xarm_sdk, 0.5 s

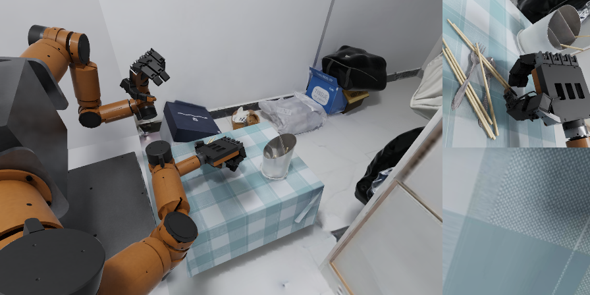R 537 -53 12, 11 -10 -99, -92 37 -14, 25, tips -96 -80 142, -87 -103 146, -63 -119 143, -37 -90 43, -19 -109 35. L 340 167 305, 29 -82 -50, 59 -26 77, 84, tips -95 67 155, -127 154 152, -103 174 151, -37 90 43, -19 109 35. Camera 223 -673 794, 30 65 -70, 91 -42 0
right.set_servo_cartesian([537.3, -53.1, 11.7, -171.8, -2.9, -112.6])
right.set_gripper_position(141)
right.move_thumb(-96.1, -80.5, 142.4)
right.move_index(-87.1, -102.6, 145.6)
right.move_middle(-63.1, -118.9, 142.9)
right.move_ring(-37.0, -90.2, 42.9)
right.move_little(-18.9, -109.0, 35.0)
left.set_servo_cartesian([340.3, 167.3, 305.5, 123.2, 23.9, 34.3])
left.set_gripper_position(475)
left.move_thumb(-95.3, 67.3, 154.7)
left.move_index(-127.0, 154.0, 152.5)
left.move_middle(-103.1, 174.4, 150.7)
left.move_ring(-36.6, 90.4, 42.9)
left.move_little(-18.8, 109.4, 34.7)

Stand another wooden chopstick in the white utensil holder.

right.set_servo_cartesian([544.5, -47.9, 10.8, -171.8, -2.9, -111.2])
right.set_gripper_position(136)
right.move_thumb(-95.3, -80.4, 142.4)
right.move_index(-86.9, -102.4, 145.4)
right.move_middle(-63.0, -118.7, 142.9)
right.move_ring(-37.0, -90.4, 43.2)
right.move_little(-19.1, -109.2, 34.7)
left.set_servo_cartesian([340.2, 167.2, 305.5, 123.1, 23.8, 34.2])
left.set_gripper_position(472)
left.move_thumb(-94.7, 67.8, 154.2)
left.move_index(-127.2, 154.2, 152.4)
left.move_middle(-103.6, 175.0, 150.5)
left.move_ring(-36.6, 90.4, 43.0)
